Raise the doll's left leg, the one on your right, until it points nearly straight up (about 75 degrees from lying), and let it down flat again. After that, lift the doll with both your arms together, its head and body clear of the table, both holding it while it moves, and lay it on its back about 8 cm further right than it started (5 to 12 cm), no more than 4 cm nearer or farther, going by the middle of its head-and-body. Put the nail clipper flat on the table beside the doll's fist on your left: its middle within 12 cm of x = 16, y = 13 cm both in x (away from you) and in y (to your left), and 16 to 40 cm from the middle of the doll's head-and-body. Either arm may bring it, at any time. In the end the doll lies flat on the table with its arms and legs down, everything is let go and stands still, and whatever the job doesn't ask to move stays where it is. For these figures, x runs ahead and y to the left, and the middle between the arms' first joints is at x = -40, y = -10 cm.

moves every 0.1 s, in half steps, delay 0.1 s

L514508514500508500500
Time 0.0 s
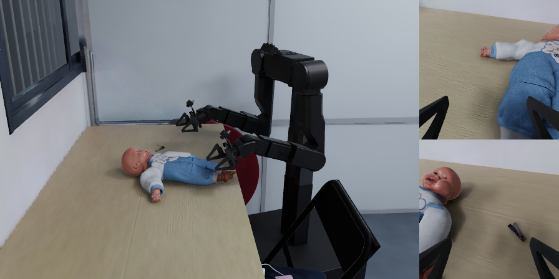C521 R465670744413537468465501594099e570682794 L504674639413539469466498594099e619682668

L531520526500514500495
L562538546498526499483
L583550566498536499485
L598556576497540497480
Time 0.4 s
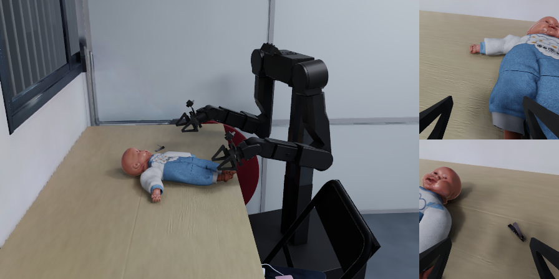C521 R465670744413537468465501594099e570682794 L512679648408537485483498599081e631678665

L599556580496542499488
L590550575498542499482
L586550569499538497490
L560538547499526497490
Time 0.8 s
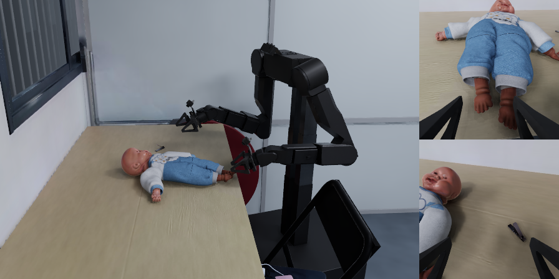C521 R465670744413537468465501594099e570682794 L528687663407535511512501599057e649670660

L542532532500516494500
L521520514499506496500
L512516502
L510516502
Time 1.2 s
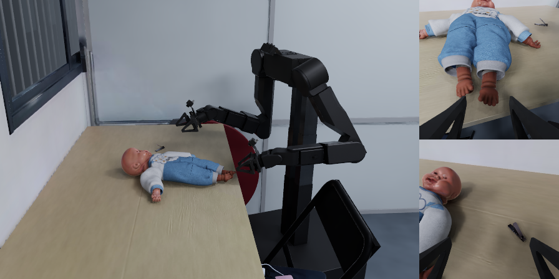C521 R465670744413537468465501594099e570682794 L533689667408536517519501598054e654667657

L510514502
L510516502
L509516503
L506512502
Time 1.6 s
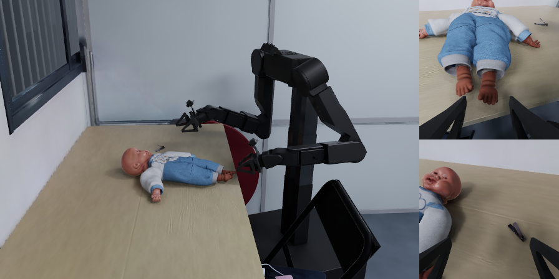C521 R465670744413537468465501594099e570682794 L533690667408536518519500598054e654666657

L504506501
hold
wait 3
L496514501
L492526499
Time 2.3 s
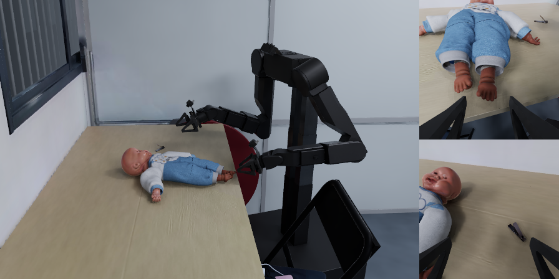C521 R465670744413537468465501594099e570682794 L534692667409537518519501598054e654666657

L485534501
L478530503
L473518503
L475514504
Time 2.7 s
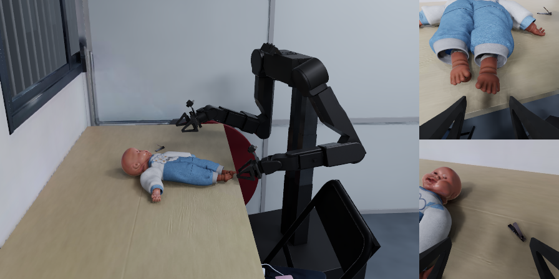C521 R465670744413537468465501594099e570682794 L532699667409539518519501598054e652667657

L476506506503500503495
L476502506501500503495
L476496506501498503494
L476496506503498503494
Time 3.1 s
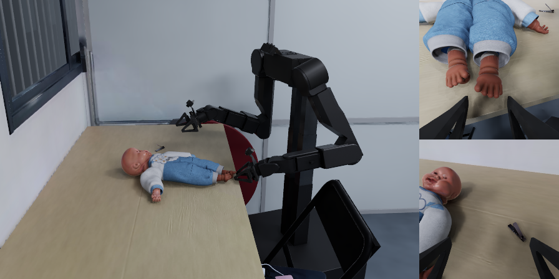C521 R465670744413537468465501594099e570682794 L530700668410539518520501598048e650669657

L474496508503500503494
L471496504501500503494
L472494507501498503494
L476494508501498503495
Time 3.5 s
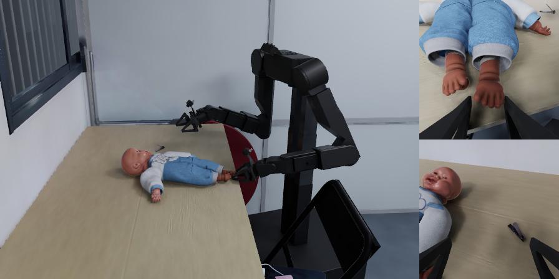C521 R465670744413537468465501594099e570682794 L527701668410538518520501598038e647670657

L482494508
L486492503
L487492502
L486492503
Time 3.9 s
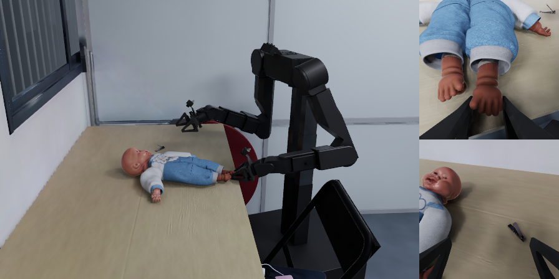C521 R465670744413537468465501594099e570682794 L526701669410539518520501598036e646671658

L486492503501500504495
L488492504503500503495
L492494504501500503494
L494496500501498503494
L495496502501500503495
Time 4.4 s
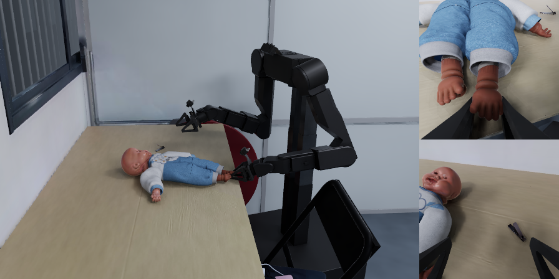C521 R465670744413537468465501594099e570682794 L525701669409538518520501598030e645672658

L496496501502500501494
L496496499500500500494
L496496499499500502495
L498496499499500502507
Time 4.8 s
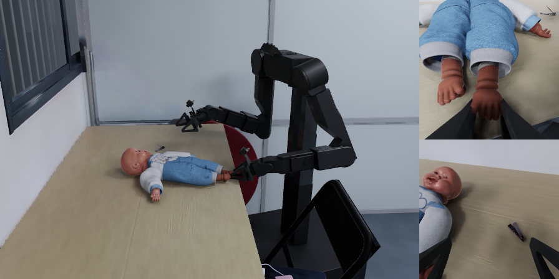C521 R465670744413537468465501594099e570682794 L524701669409538518520501598027e645672658

hold
L502478501501500498500
L503458499
L500430500498500499500
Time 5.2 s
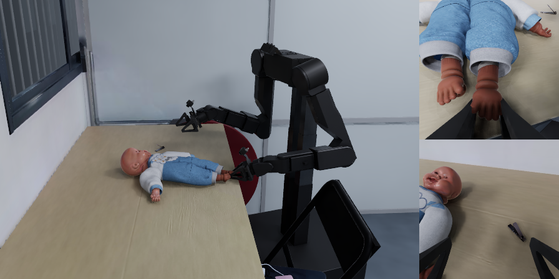C521 R465670744413537468465501594099e570682794 L525699669410541519520499598027e644672658

L497412497496500499500
L486394497496500501500
L476386496496500501500
L460378498495500502500
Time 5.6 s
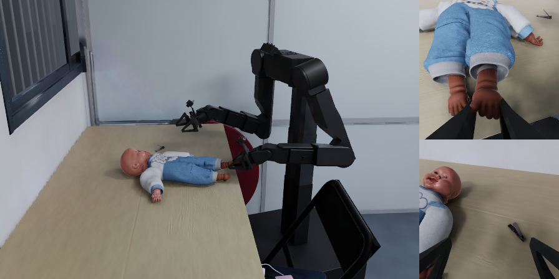C521 R465670744413537468465501594099e570682794 L523686671414548519521498598027e640673657

L449376499495498502500
L438384507497500503500
L430394517497502503500
L427412518498502499500
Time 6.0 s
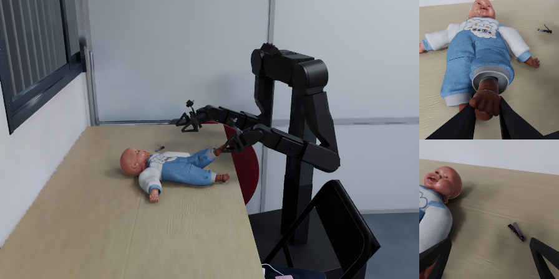C521 R465670744413537468465501594099e570682794 L512667670416552516519501598027e622677655

L425426520501500498500
L425442520500500500500
L426454518498502499500
L440472514499502497500
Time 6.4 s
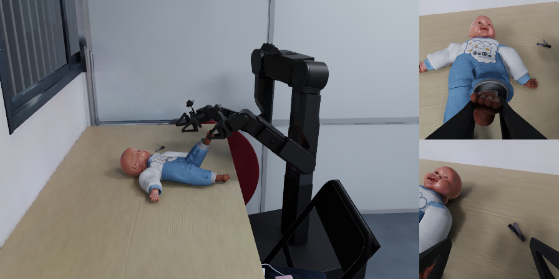C521 R465670744413537468465501594099e570682794 L498655674418555516519501598027e600679655

L447480511499500497500
L472492507e465490492
L490496505e487494489
hold
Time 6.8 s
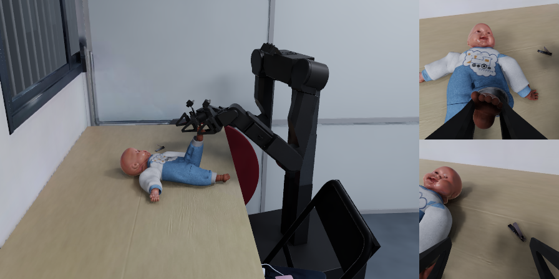C521 R465670744413537468465501594099e570682794 L491653676418555516519499598027e589677655

L503500497
L504500495
L504500495
L504500495
L503500497
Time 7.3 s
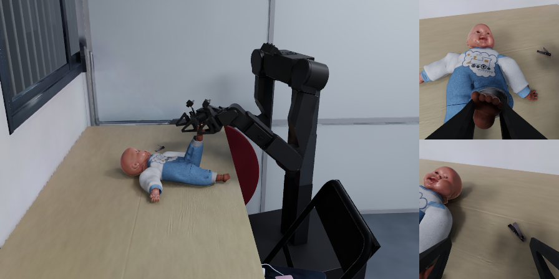C521 R465670744413537468465501594099e570682794 L491653676418555516519500598027e589677654

hold
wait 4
L517504495
L532508494501500503500
L550514490502500505500
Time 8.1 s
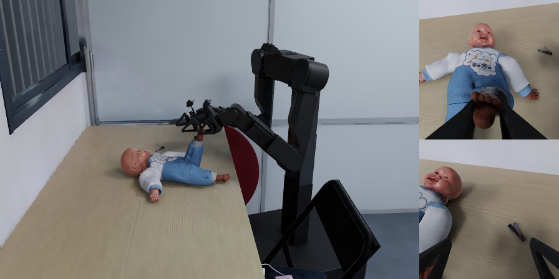C521 R465670744413537468465501594099e570682794 L493653675418555515519501598027e593677653

L560520488502500505500
L568530482502498507500
L571538481502498507500e610496489
L573552482502498505500e620490492
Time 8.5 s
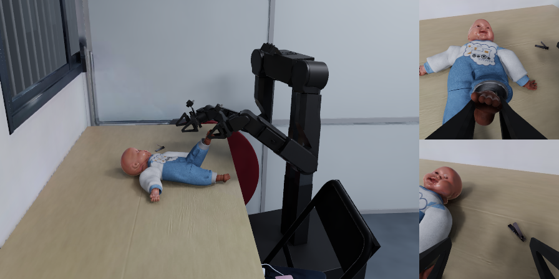C521 R465670744413537468465501594099e570682794 L505659673415550517520501598027e610678652

L570560483501498504500
L564572483503498503500
L559580483501498503500
L551592478502496501500
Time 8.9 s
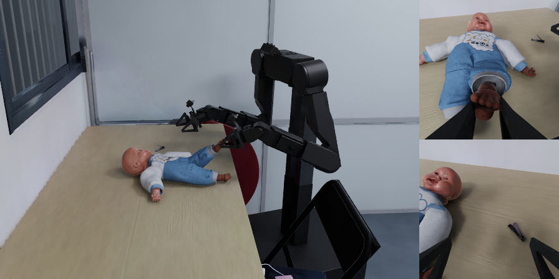C521 R465670744413537468465501594099e570682794 L517668673411542519521501598027e631675652

L544606478503496499500
L535616481501496496500
L528622482501496492500
L519616483501496492500
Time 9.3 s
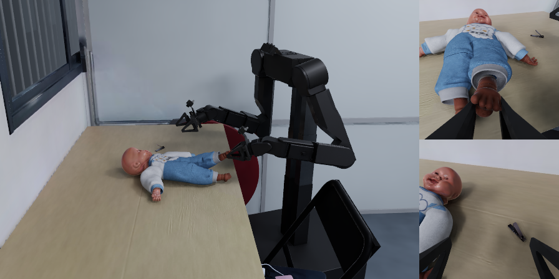C521 R465670744413537468465501594099e570682794 L523682671409536519521501598027e643671654

L514606486502496494500
L508590490502496494500
L506582496503498492500
L504556499503498492500
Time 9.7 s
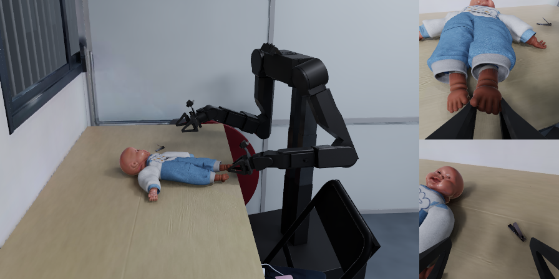C521 R465670744413537468465501594099e570682794 L523695669408534518520502598027e645671654

L504538499501498492500
L503522503
L503520503
L503520503
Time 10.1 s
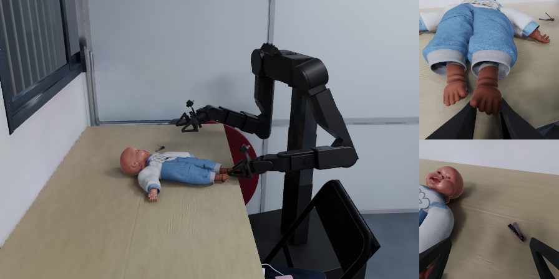C521 R465670744413537468465501594099e570682794 L524697668408536518520502598027e645671654

L503520503
L503518503
L501512503
L501506503
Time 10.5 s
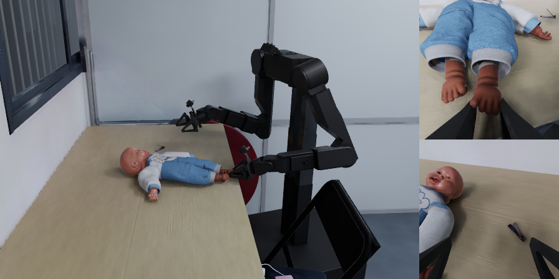C521 R465670744413537468465501594099e570682794 L524699668409537518519501598027e645671655

hold
hold
hold
L499498502502500501514
L502496501502500501511
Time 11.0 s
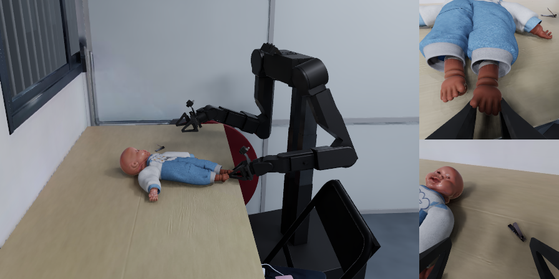C521 R465670744413537468465501594099e570682794 L524700669409537518519501598030e645671655

L509474499500500500507
L515452495
L508410484494504504505
L499384468483508505505
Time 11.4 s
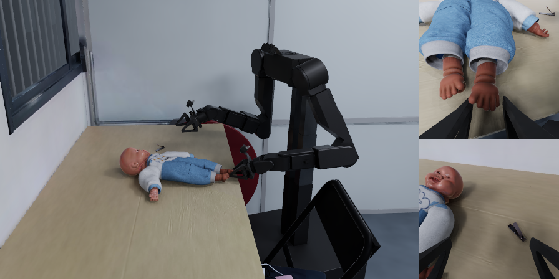C521 R465670744413537468465501594099e570682794 L526696670411542519521499598039e643670652

R508504484503500499494 L450384437462518505515
R517510470508500496494 L404398423448526503513
R534518436511496493482 L376410413442530502519
R546520414513494492486 L384434420444530497512
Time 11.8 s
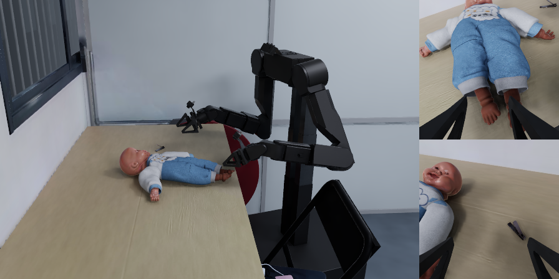C521 R467672740413541471466494594086e570683791 L512678658415549520536528589057e629666636

R550528408512494490485 L388468421446528489514
R549534411512496490493 L382478421446526489509
R547546417510496491493e508502467 L375494423448524492509
R547556417508496490500e502502477 L375510427450522491505
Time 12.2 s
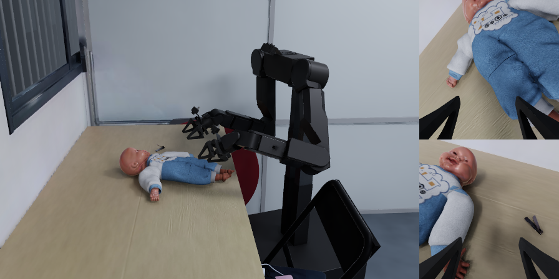C521 R475676724415547474465489593070e572684781 L489673646422560515555556562072e600656619

R544560425513494492500 L376528436454520486500
R542560430512496491500 L374532444458520487500
R536546443506496489500 L379538463465518490500
R528534457503496492500e484500498 L392546463468514488500
